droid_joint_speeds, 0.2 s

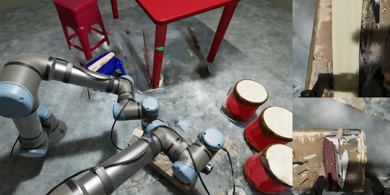R joints -76 -101 -100 -71 91 -10, 559 -299 177, 0 0 -100, 41 -91 0, 76. L joints -114 -108 -100 -63 90 -329, 468 -52 118, -2 -1 -100, -82 -57 2, 77. Camera 260 -400 1034, 29 51 -81, 87 -49 0

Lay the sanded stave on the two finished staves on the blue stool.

[-0.01, 0.00, 0.03, -0.02, 0.00, -0.01, 0.14, 0.00, -0.01, -0.02, 0.04, 0.00, 0.00, 0.13]
